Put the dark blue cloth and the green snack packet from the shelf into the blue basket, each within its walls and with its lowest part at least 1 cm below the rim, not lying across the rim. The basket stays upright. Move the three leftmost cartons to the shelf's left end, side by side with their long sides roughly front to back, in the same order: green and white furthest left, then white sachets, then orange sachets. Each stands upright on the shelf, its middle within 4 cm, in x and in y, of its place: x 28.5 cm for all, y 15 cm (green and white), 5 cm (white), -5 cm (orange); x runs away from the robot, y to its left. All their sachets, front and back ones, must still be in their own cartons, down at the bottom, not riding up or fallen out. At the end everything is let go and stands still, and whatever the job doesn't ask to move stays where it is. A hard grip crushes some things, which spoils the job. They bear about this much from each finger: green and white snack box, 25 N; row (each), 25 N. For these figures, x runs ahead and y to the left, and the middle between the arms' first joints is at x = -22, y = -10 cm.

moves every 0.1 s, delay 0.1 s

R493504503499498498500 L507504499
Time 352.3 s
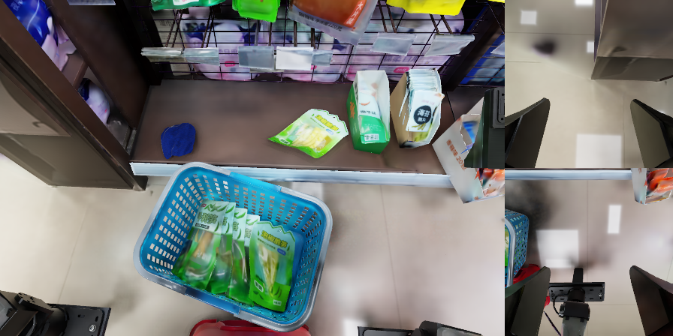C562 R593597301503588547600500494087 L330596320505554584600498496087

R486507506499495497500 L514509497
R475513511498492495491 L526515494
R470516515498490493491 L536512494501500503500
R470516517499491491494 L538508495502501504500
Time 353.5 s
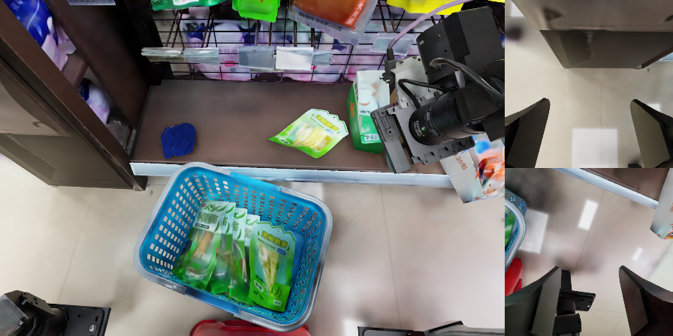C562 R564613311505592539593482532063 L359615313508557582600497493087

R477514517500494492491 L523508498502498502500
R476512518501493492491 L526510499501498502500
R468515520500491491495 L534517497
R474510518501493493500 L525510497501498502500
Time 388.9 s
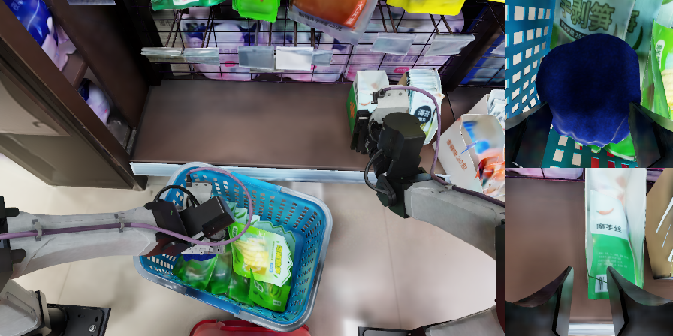C562 R567646353505533594600495497036 L467680292501593536600501495077

R493478514511495502500 L496507490497502500490
R493479514511496502500 L495507489496501500490
R493479514510496503500 L495507489496501501490
R494481512509496502500 L497505491497501500490
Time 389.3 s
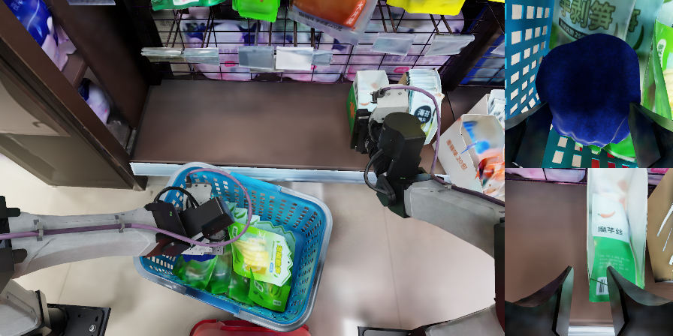C562 R566646354503531595600495498036 L466681291501594535600501495077

R496481511509497502500 L499502494
R497482509508499501500 L499501496
R498485507506500501500
R499490505503500501500
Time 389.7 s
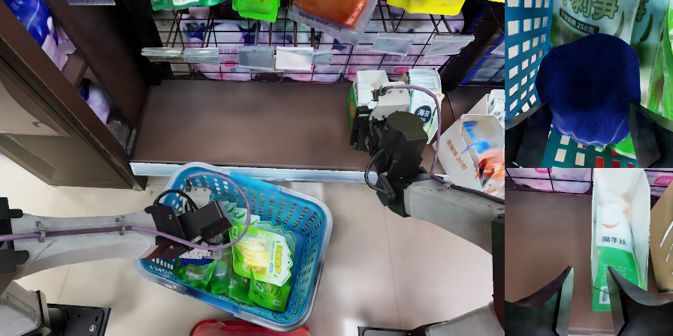C562 R566643356501525597600497500036 L466682289501594533600501494077

R499495503
hold
R500502499
R500502499
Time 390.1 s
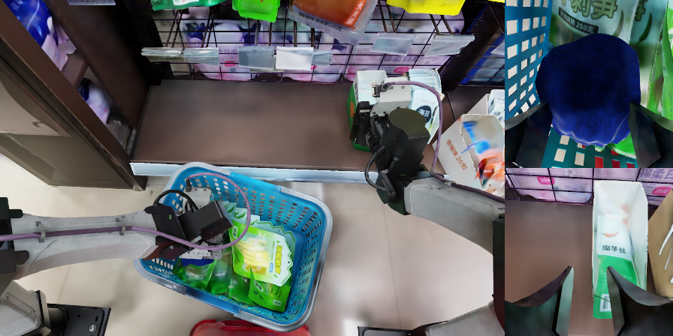C562 R565641357500523597600497501036 L466682289501594533600501494077

R500502499
R500502499
R500502499
R500502499
R500502499
R500502499
R500502499
R500502499
R500502499
R500502499
R500502499
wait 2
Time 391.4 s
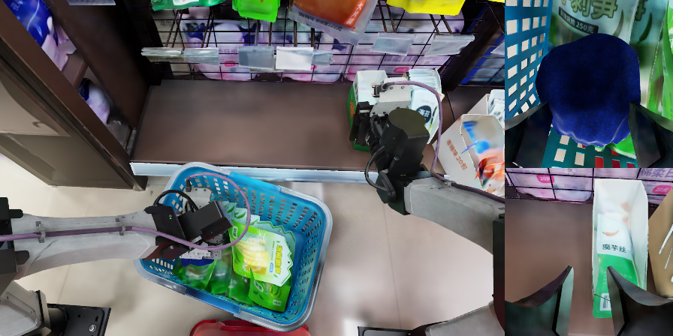C562 R565641357500524597600497501036 L466682289502594533600501494077

hold
hold
hold
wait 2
R500502502 L500500500500500501514
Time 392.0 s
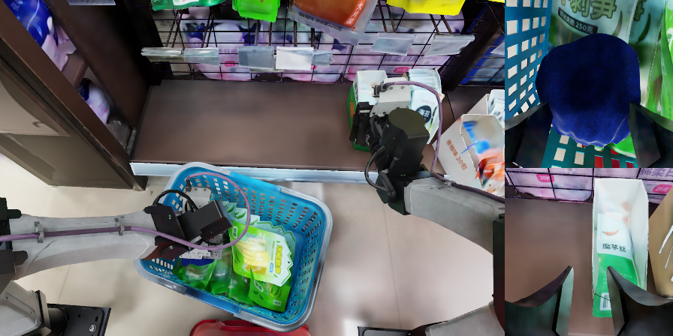C562 R565641357500524597600497501036 L466682289502594533600500494077

R501504505 L500500500500500501511
R502508511 L500498501500500500510
R502511516 L500496501
R503512518 L499481502
